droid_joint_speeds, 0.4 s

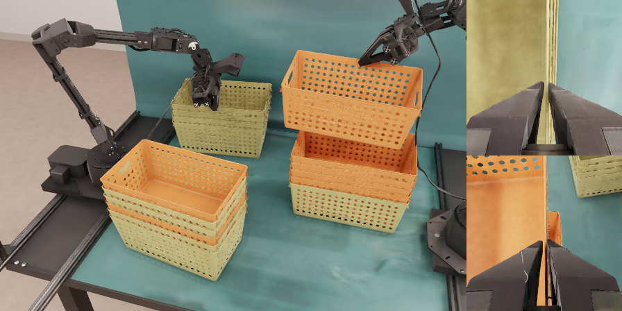R joints -49 -26 16 44 66 -51, 158 -158 386, -4 80 -59, 100 -2 -9, 2. L joints 39 -17 31 0 60 34, 204 227 183, 16 -20 -97, -98 -10 -15, 2. Camera -789 -166 807, 75 26 -60, 30 -95 -4

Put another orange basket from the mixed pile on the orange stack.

[-0.27, -0.07, 0.35, 0.20, 0.01, -0.43, 1.00, 0.00, 0.00, 0.00, 0.00, 0.00, 0.00, 1.00]
